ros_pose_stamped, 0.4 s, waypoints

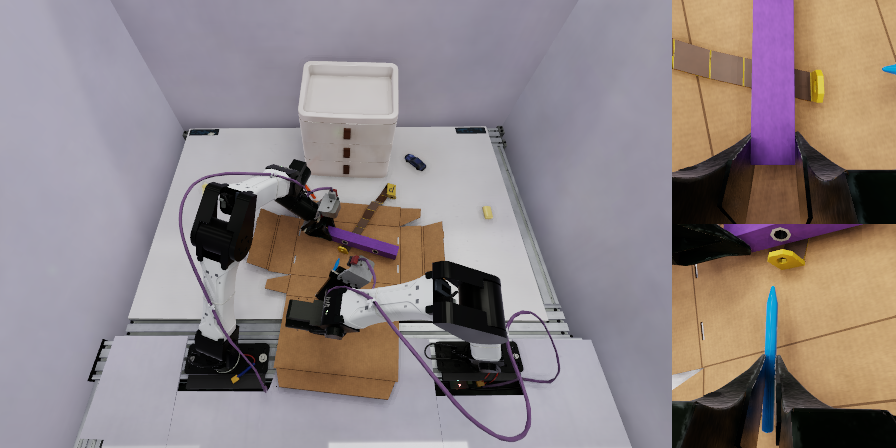R 186 45 59, 88 -8 -48, -31 -85 -43, 7. L 335 49 31, -30 -79 -54, -94 34 3, 30. Camera -117 27 853, 51 1 -86, 0 -100 -2
right_pose: {position: {x: 0.1859, y: 0.0448, z: 0.0590}, orientation: {x: -0.820, y: 0.256, z: -0.500, w: 0.108}}
right_gripper: {position: 0.0071}
left_pose: {position: {x: 0.3349, y: 0.0487, z: 0.0313}, orientation: {x: 0.509, y: -0.714, z: 0.266, w: 0.401}}
left_gripper: {position: 0.0298}

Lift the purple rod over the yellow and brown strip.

right_pose: {position: {x: 0.1865, y: 0.0400, z: 0.0601}, orientation: {x: -0.820, y: 0.248, z: -0.507, w: 0.097}}
right_gripper: {position: 0.0000}
left_pose: {position: {x: 0.3384, y: 0.0480, z: 0.0316}, orientation: {x: 0.509, y: -0.717, z: 0.265, w: 0.396}}
left_gripper: {position: 0.0000}
